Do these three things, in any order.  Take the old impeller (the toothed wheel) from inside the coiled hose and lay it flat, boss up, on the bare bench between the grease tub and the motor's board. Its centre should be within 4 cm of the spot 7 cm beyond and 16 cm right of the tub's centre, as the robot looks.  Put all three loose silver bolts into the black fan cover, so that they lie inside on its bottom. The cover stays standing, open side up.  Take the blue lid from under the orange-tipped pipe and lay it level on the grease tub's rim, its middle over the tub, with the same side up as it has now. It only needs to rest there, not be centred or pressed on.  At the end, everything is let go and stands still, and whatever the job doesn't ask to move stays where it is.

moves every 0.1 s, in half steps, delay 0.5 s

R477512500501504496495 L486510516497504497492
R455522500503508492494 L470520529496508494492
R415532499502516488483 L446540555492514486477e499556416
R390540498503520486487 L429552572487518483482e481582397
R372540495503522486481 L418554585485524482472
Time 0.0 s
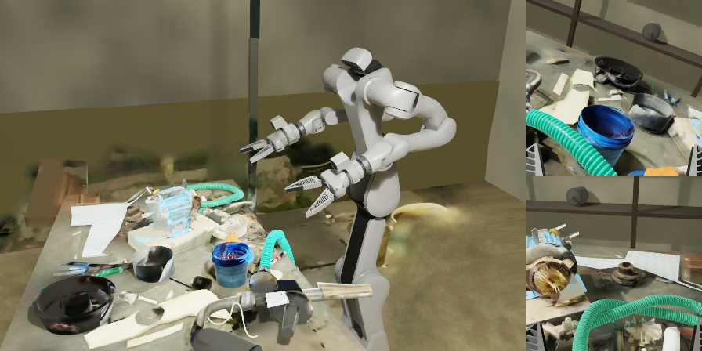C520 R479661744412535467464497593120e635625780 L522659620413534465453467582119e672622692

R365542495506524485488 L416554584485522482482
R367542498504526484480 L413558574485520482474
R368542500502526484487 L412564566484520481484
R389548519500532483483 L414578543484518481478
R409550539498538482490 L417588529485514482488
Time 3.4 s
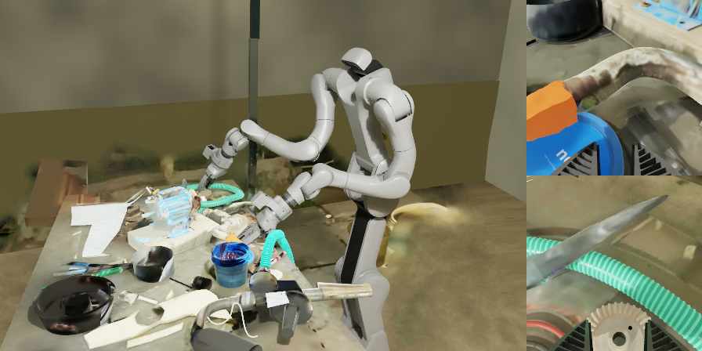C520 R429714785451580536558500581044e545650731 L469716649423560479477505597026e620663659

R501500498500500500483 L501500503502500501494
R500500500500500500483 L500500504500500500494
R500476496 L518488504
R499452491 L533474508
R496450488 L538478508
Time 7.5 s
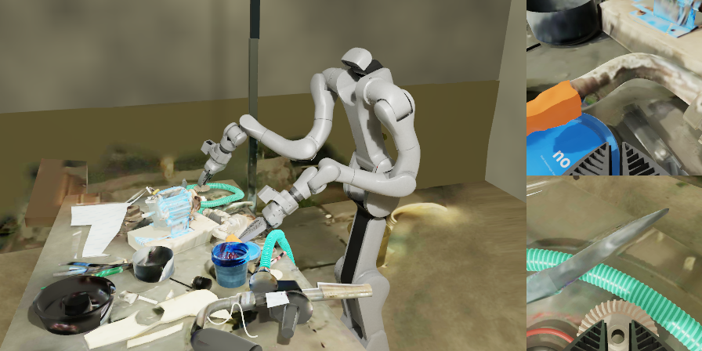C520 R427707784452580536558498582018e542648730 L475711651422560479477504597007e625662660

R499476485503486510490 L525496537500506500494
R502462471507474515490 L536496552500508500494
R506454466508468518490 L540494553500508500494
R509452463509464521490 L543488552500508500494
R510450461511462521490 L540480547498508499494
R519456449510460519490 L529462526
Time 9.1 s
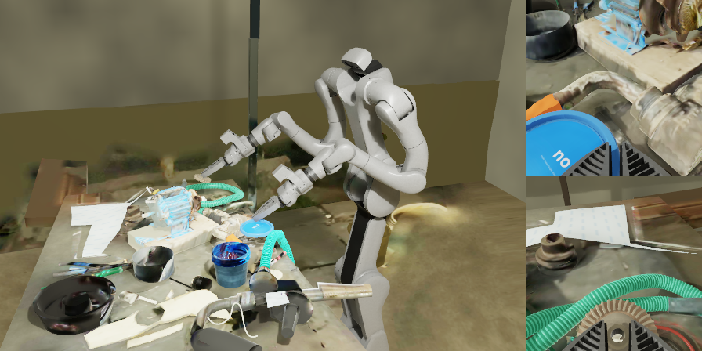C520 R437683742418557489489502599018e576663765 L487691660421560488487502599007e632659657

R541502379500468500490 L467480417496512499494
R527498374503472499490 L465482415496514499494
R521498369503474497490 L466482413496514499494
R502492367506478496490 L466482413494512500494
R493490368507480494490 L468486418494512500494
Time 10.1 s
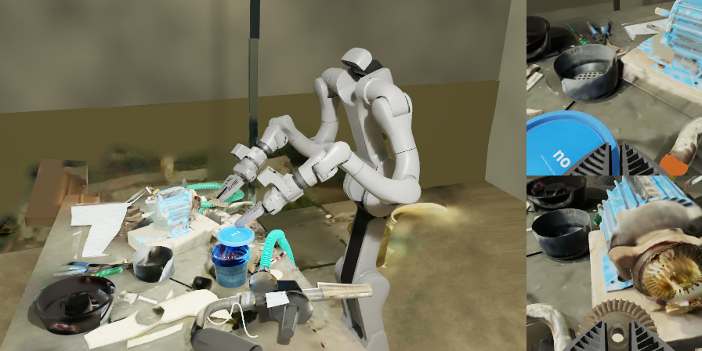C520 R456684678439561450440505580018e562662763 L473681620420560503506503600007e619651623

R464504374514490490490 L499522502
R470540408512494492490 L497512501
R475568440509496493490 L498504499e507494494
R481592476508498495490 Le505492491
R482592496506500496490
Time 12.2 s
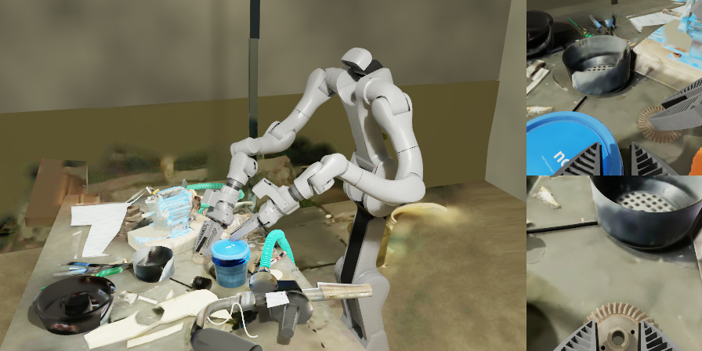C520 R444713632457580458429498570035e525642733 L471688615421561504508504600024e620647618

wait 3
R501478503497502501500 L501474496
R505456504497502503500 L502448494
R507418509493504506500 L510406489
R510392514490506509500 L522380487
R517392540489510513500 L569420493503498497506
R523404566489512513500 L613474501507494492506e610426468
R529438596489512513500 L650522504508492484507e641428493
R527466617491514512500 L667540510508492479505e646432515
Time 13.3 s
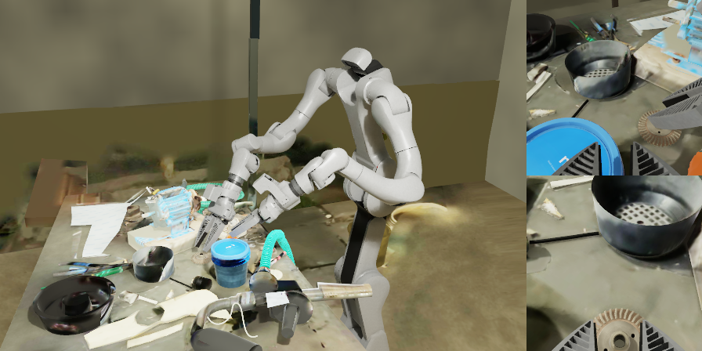C520 R444700633452576457431498572036e529645736 L474676614421561505508503600024e623643615

R526486631494516511500 L648574514505494470505
R526488631494516511500 L624598516503494463500
R526490631493516512500e593540583 L594612505500494455500e503414450
R524488630493516512500e598530587 L573620497498494452500e452420433
R532490627492514510500 L548610486495494456500
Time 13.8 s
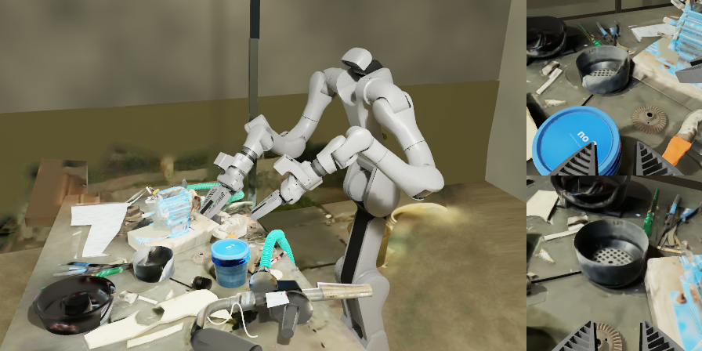C520 R449680654439566456440498580036e542655747 L500671614426567504503496600032e635630608

R527488629492516510500 L532598482494494459500
R523488622494514511500e590498602 L515572476493494467500e399400439
R522488613495512509500e594486592 L505552470492496476500e406410455
R525492588495510507500 L497528467491496484500
R520494572498510506500 L485506471494496493500
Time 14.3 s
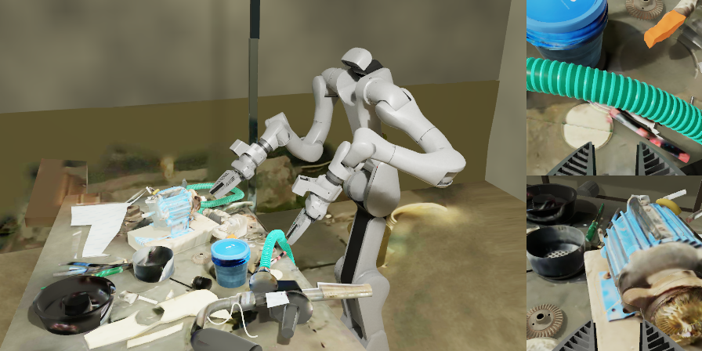C520 R453676683427556461451497587036e560663766 L521699619454589504497494600034e638614602

R512498547499506504500 L478492479
R506498530 L488494491
R503496516e524494505 L497496497
R500496506e519498494
hold
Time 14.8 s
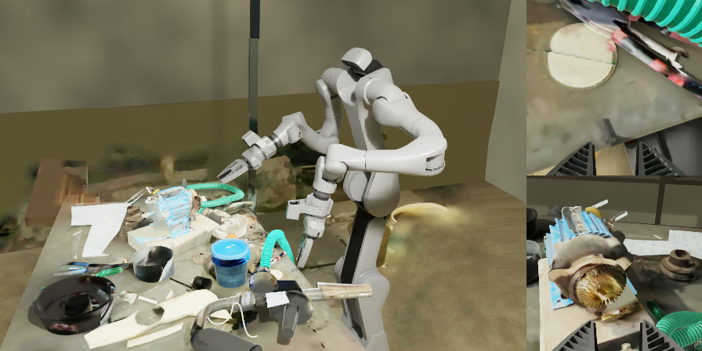C520 R458672709419548467462498592036e579661786 L526715616475597500493498600034e620601592

hold
hold
hold
hold
hold
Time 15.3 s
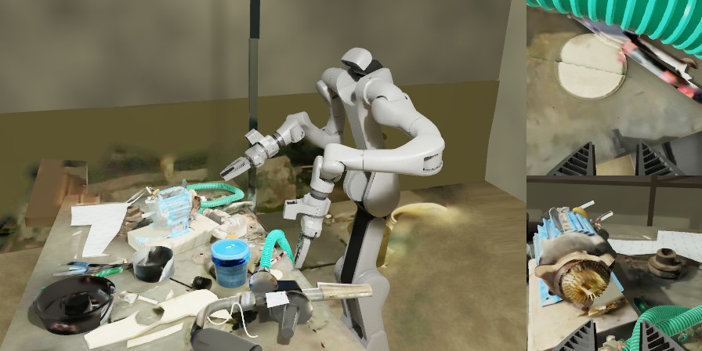C520 R459672712418548467462499593036e583659790 L525715616474597500493498600034e619601592

hold
L497506501500496500500
L497510503500490500500
L496514505499488502500
L494516504499488502500
L501518509500494500500
L499516508
L497510501500500500487
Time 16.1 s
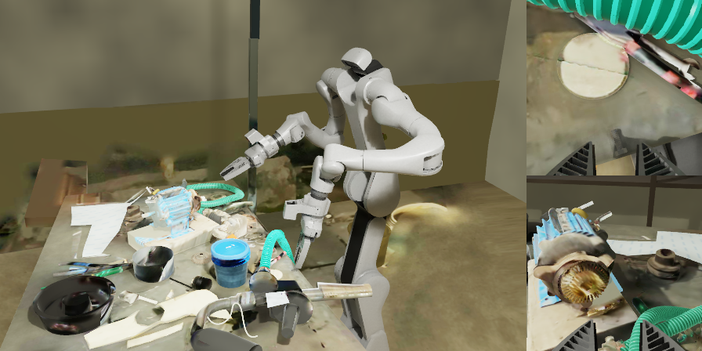C520 R459672712418548467462498593036e583659790 L525716616475597499490499599034e619602592

L496508499500500500487
L497504497499500502494
hold
hold
hold
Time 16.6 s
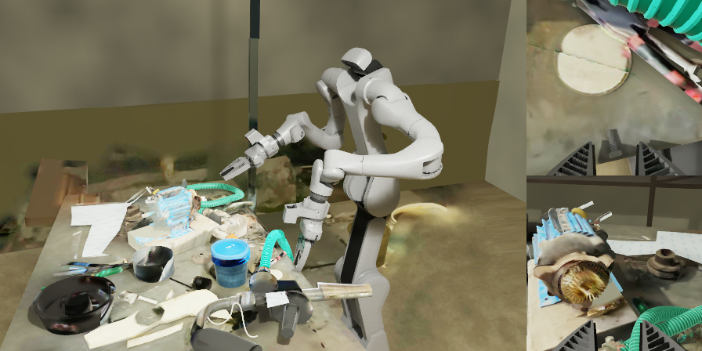C520 R459672712418548467462498593036e583659790 L525719617475597498484498599023e619605592

hold
hold
hold
hold
hold
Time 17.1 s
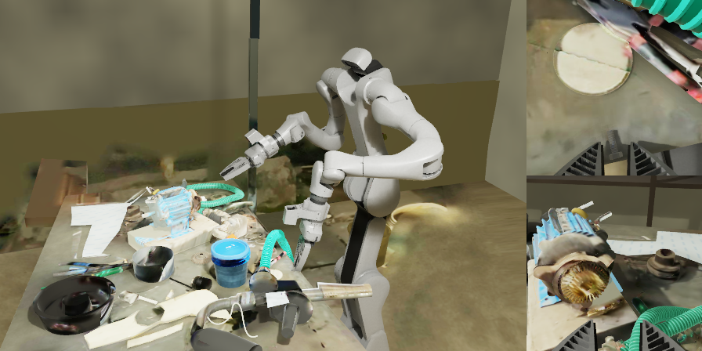C520 R459672712418548467462498593036e583659790 L525720616474597498484498599020e619605592

L499504502
L497506501
L499504502
hold
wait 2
L499500497501500498481
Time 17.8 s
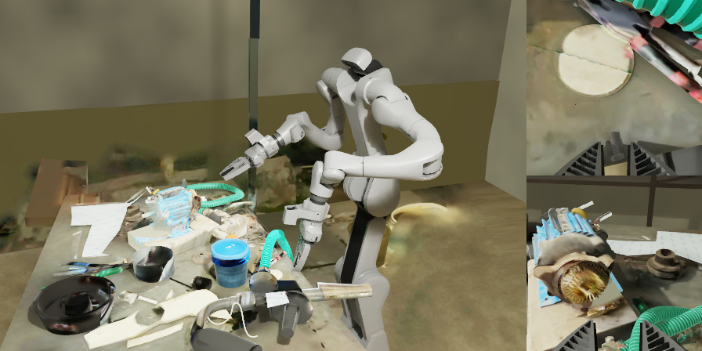C520 R459672712418548467462498593036e583659790 L525720617474596497485499599020e619606592

L499500497501500498481
L500498500500500500491
L502500505500500500491
L503502503501500498491
hold
hold
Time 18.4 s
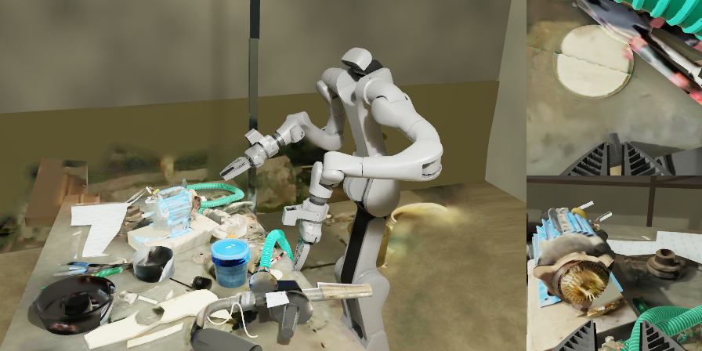C520 R459672712418548467462498593036e583659790 L524720616474596497484499599010e618606592

hold
hold
L501500503500500500514
L502500501500500500509
L500500500500500500508
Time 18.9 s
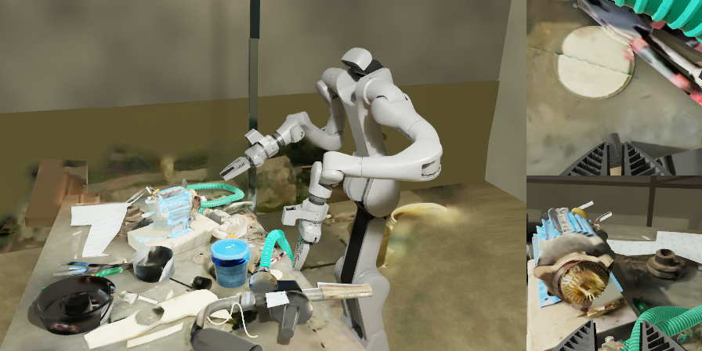C520 R459672712418548467462498593036e583659790 L524720616474597497484499599010e618606592

hold
hold
hold
L502500501
L504502500
hold
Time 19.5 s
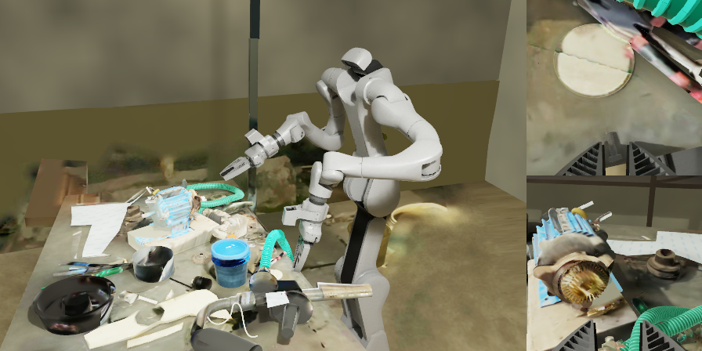C520 R459672712418548467462498593036e583659790 L525720616475597497484499599018e618606592

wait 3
L499500497500500500482
L499500497500500500482
L499500497500500500491
L499500497498500499491
L501500498498500499491
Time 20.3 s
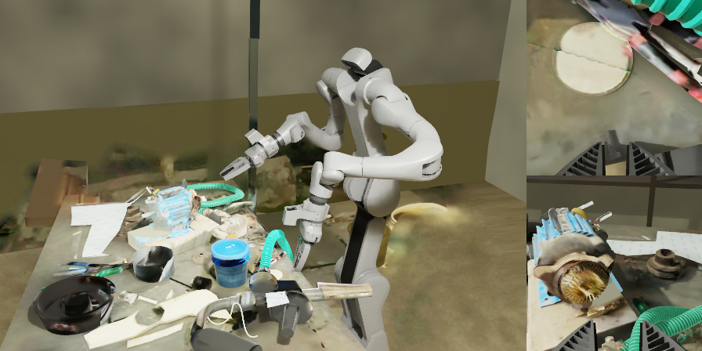C520 R459672712418548467462498593036e583659790 L525720616474597497484498599018e618606592

L501500498
hold
hold
hold
hold
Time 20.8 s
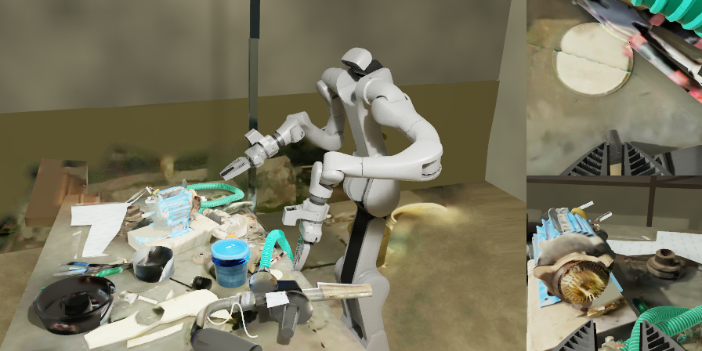C520 R459672712418548467462498593036e583659790 L525720616475597497484499599010e618606592

L484480496
L470460493
L461456490
L466462489e478470490
L479478494e488472493
L483484487
L492494497
hold
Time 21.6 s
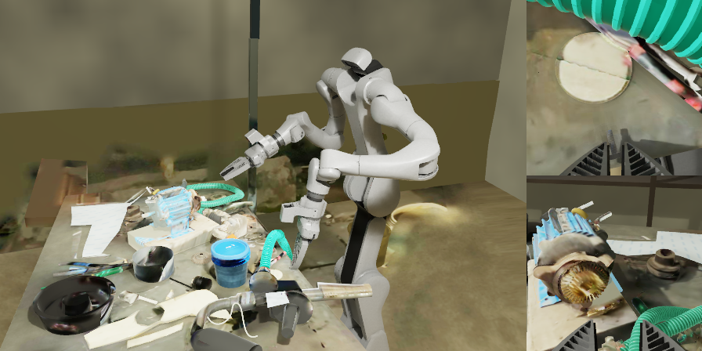C520 R459672712418548467462498593036e583659790 L522716616475597497484499599010e615605591

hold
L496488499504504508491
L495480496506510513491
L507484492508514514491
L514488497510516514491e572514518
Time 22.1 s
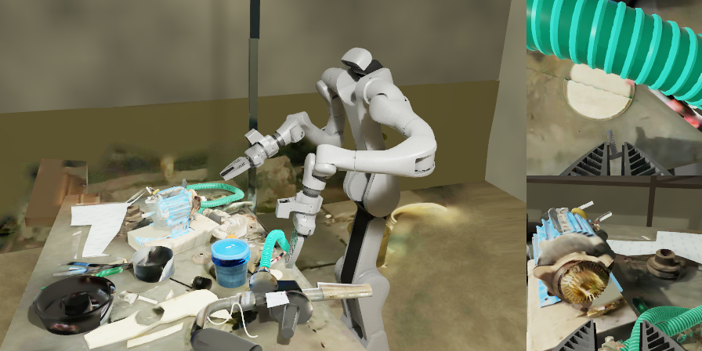C520 R459672712418548467462498593036e583659790 L519713615475597497485499599010e615601591

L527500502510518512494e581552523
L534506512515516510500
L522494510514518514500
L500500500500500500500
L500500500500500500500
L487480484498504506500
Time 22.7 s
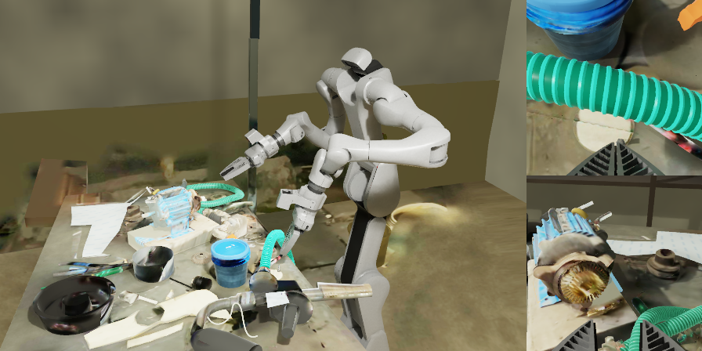C520 R459672712418548467462498593036e583659790 L514702612457590508500491600000e625597593

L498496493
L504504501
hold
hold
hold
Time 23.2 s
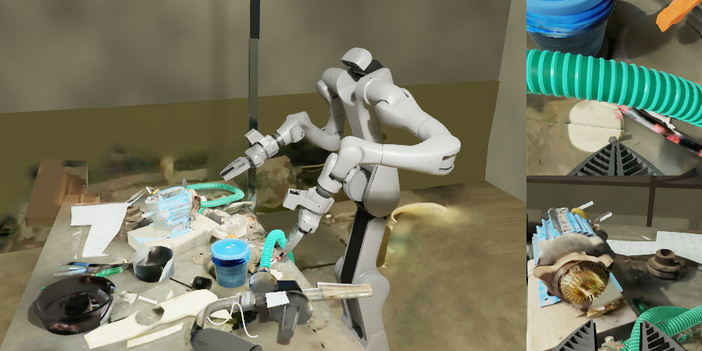C520 R459672712418548467462498593036e583659790 L515700612453587513506488599000e632602595

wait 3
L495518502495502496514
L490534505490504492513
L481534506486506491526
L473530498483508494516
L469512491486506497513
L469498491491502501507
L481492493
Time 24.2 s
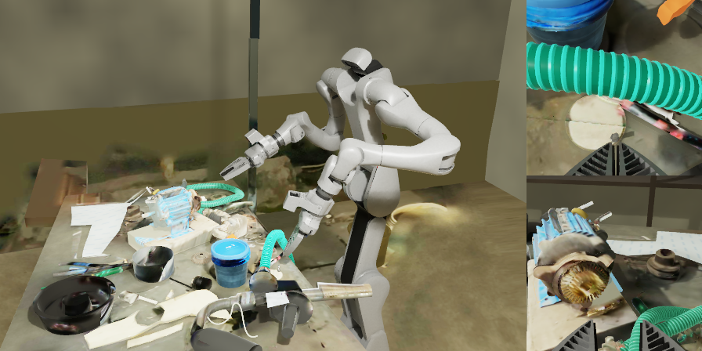C520 R459672712418548467462498593036e583659790 L516706614457590512507490599011e629602595

L496496500
hold
L504502501
L504500501
L503500503
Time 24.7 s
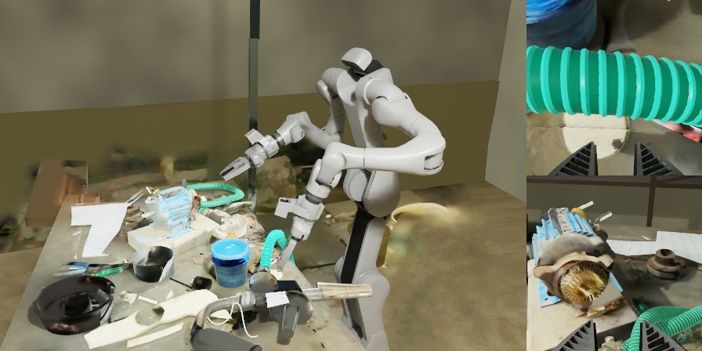C520 R459672712418548467462498593036e583659790 L512712614461592505510499599031e619601592

hold
hold
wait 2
L496520500
L490538503503502499500
L483530500502500501493
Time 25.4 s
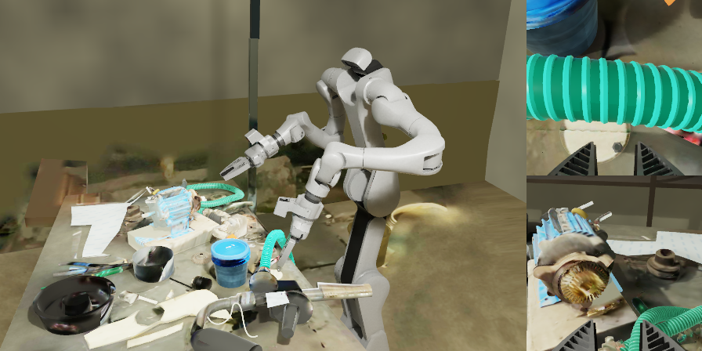C520 R459672712418548467462498593036e583659790 L512713614462592505510499599031e618602592

L476514495501500503493
L484506496
L489498496
L493498495497500501477
L495498496497500501477
L497498497499500502494
hold
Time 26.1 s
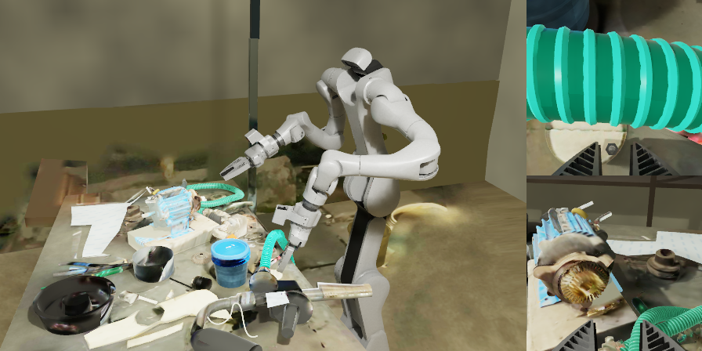C520 R459672712418548467462498593036e583659790 L511719615463593507511497599024e616606592

hold
hold
hold
hold
hold
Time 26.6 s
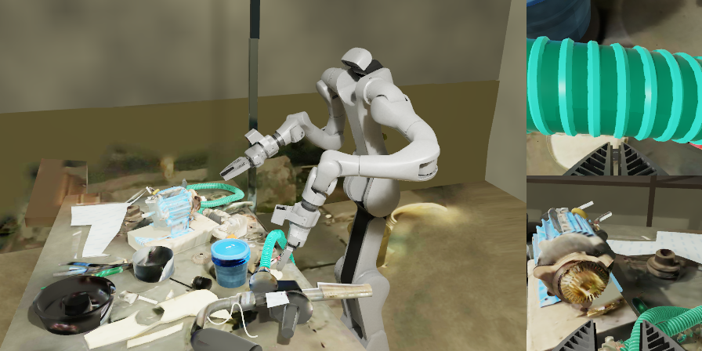C520 R459672712418548467462498593036e583659790 L510719615462592507511497599005e616605592

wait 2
L506478502504496500496
L511456504509494499497
L521452508511496504496
L527456508511498510496
L542466518514500514497e598506528
L556478523518502515497e614542542
L558472528523502525497
L549456524524502534497
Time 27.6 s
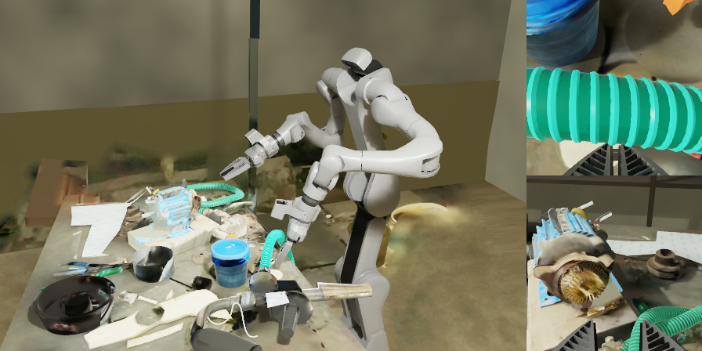C520 R459672712418548467462498593036e583659790 L507706613456589509508493599005e625603594

L541450522523500536497
L529444513521498540497
L496442505518496539497
L470442500515494535496
L422458492507492526497
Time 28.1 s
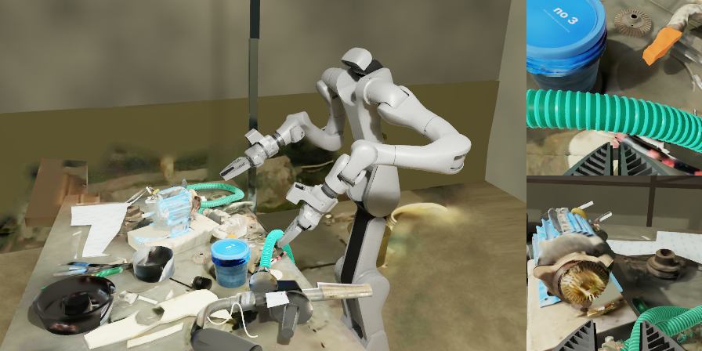C520 R459672712418548467462498593036e583659790 L513691614437575520514485598005e645604602

L385474487502488518497
L362486487495486507497
L356496485492486497496
L356500485491488495497
L354494480489486494497e359542454
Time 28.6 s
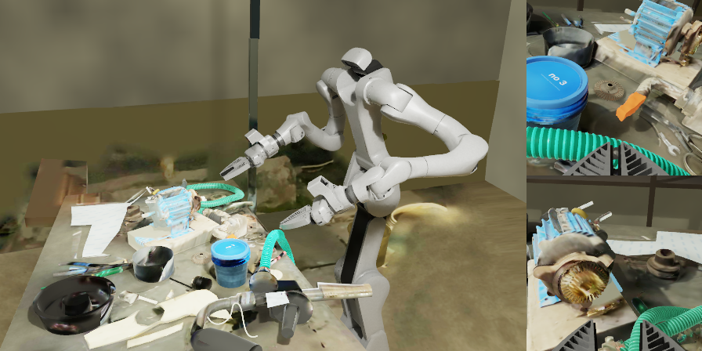C520 R459672712418548467462498593036e583659790 L509677616417550526517477596005e657612613

L353490478489486496497e352546469
L348482480491486497497
L348482480492486497497
L346480484492486497497
L346486484491486497497
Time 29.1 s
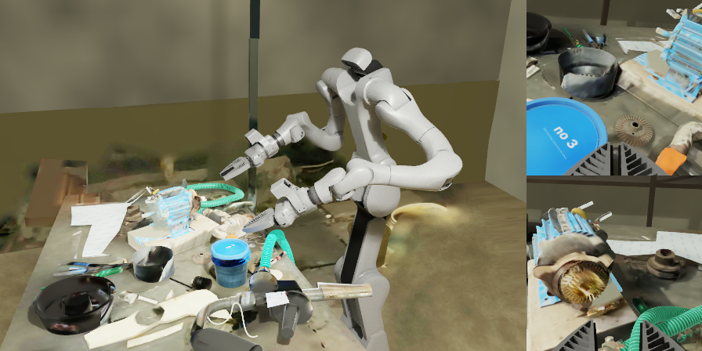C520 R459672712418548467462498593036e583659790 L476682614417554513504482598005e632622603

L347490488493486495497
L352496492493484495497e340498545
L356500496493484495497e347484556
L380524507496484499497
L397538502497482501497
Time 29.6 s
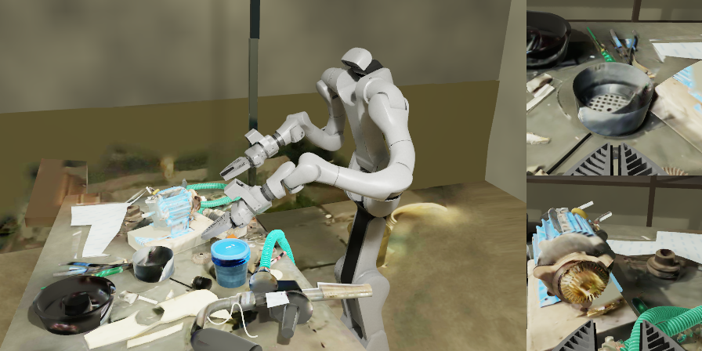C520 R459672712418548467462498593036e583659790 L441686610420560499491491599005e595630602

L425556502499482504497
L444560503500482504497
L461564503500482504497
L466560505500484504497
L474542507501488503497
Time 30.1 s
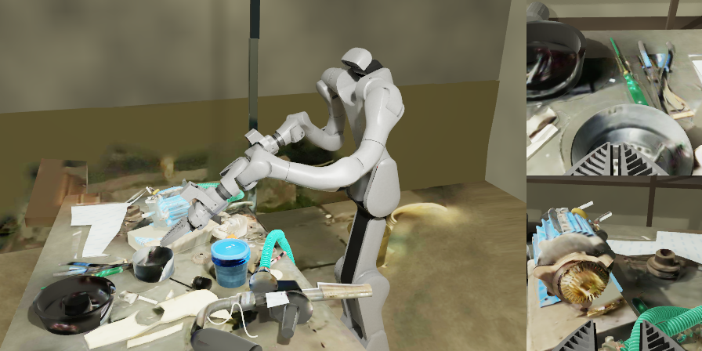C520 R459672712418548467462498593036e583659790 L411694606424563483476498597005e563629614

L480526508501492503497
L486508508
L493500508
L495496507500502500516
L498498506498502499516
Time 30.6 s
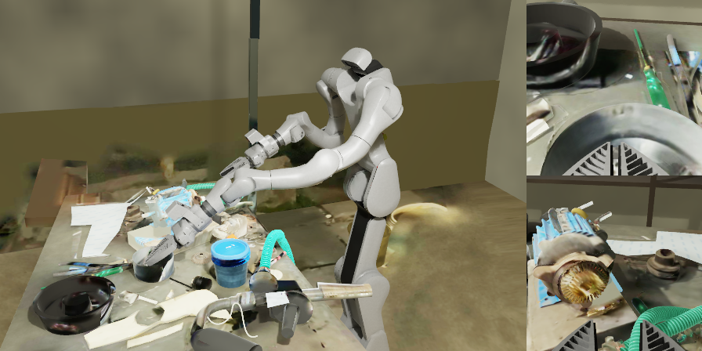C520 R459672712418548467462498593036e583659790 L401709604425560470461497592005e549626626

L499500504498502499513
hold
hold
hold
hold
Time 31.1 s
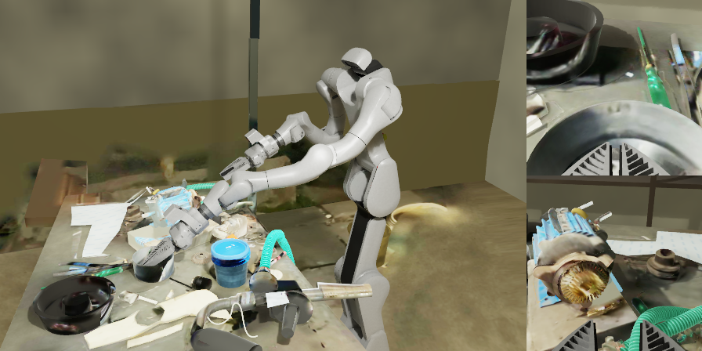C520 R459672712418548467462498593036e583659790 L400709604425559470460496592017e546624629

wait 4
L510478502
L518454502
L542424503503500499500
L563406504504502495500
L592424511508512484500
L615456517514520473500
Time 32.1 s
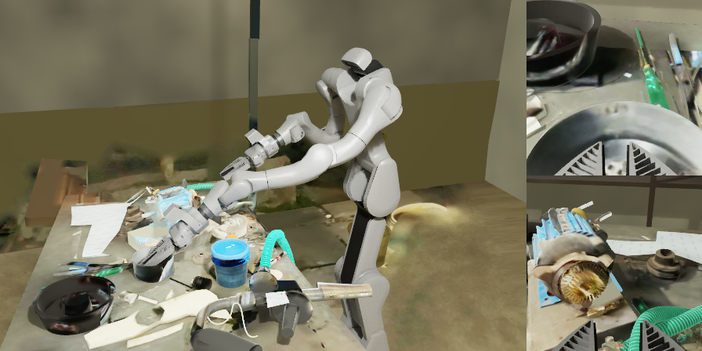C520 R459672712418548467462498593036e583659790 L400707605425559470461498592018e548626627

L622486515514524467500
L617500518514528467500
L604502525507532469500
L590496529500536472500
L578492520494536476500
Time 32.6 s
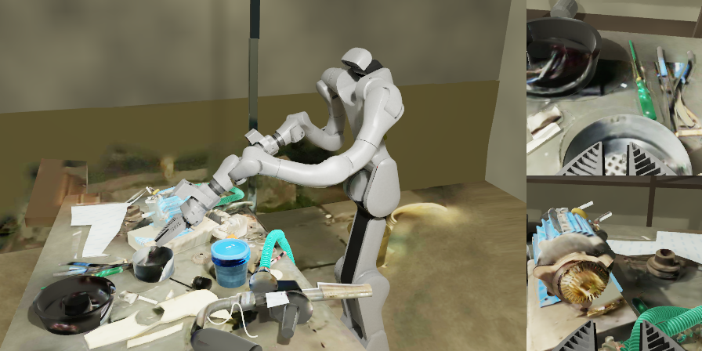C520 R459672712418548467462498593036e583659790 L420689609431570482469494595018e561628615

L567480503490534481500
L555476514489536483500
L547474522488538485500
L538470525488540487505
L533470525485540488505
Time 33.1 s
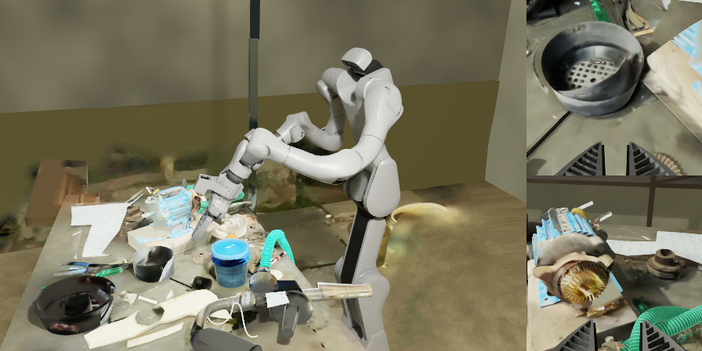C520 R459672712418548467462498593036e583659790 L445693621451587504499495600018e564614603

L529470530485540490500
L525470535486542491500
L529476538487542489500
L526476544486542491500
L526478550486544491500e468422529
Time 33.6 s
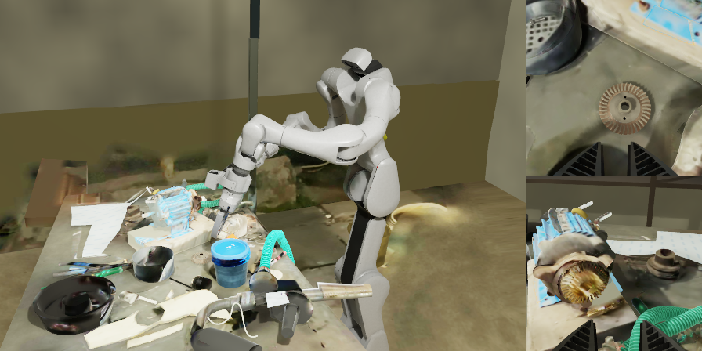C520 R459672712418548467462498593036e583659790 L460694630467594509531501595022e561593598

L530484552487544489500e466420534
L526480550488544491505
L533490555490544492505
L559522560493544491505
L573544561497542490500e487484519
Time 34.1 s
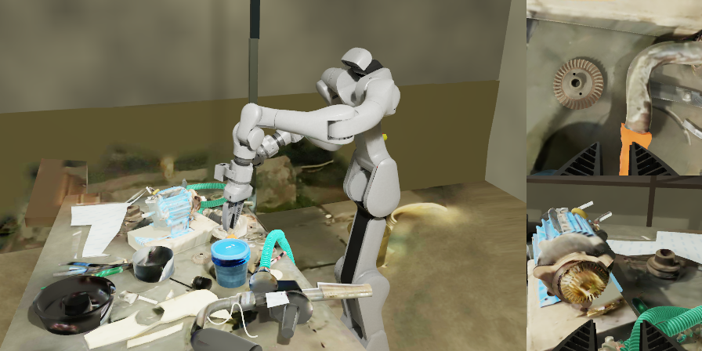C520 R459672712418548468462498593036e583659790 L474694640485599506566506574022e553577603

L577568550505528493500e501512496
L565576539511516498500
L562578527511506498500
L555570518511502498500
L536546513509502499500
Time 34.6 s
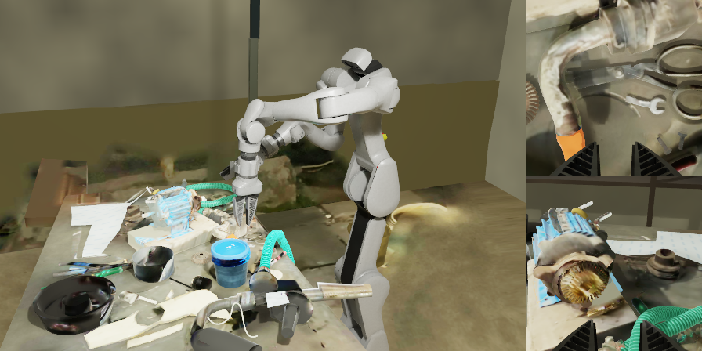C520 R459672712418548468462498593036e583659790 L488698650495600502588503548027e549569607

L524530509
L510512508
L506506507
L502502505
L500502504
